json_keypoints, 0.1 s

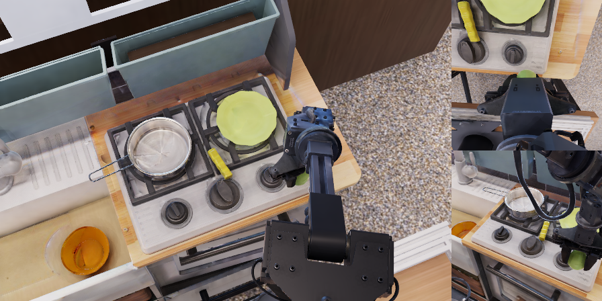R 222 -114 62, -1 1 -100, 10 -99 -1, 30. Camera -32 90 831, 38 -14 -91, -35 -94 0
{"arm": {"points": [223.2, -115.8, 182.3, 219.7, -89.4, 62.7, 224.8, -139.5, 62.1]}}

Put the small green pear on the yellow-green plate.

{"arm": {"points": [221.7, -114.8, 185.4, 221.2, -104.6, 65.4, 223.2, -124.5, 65.4]}}
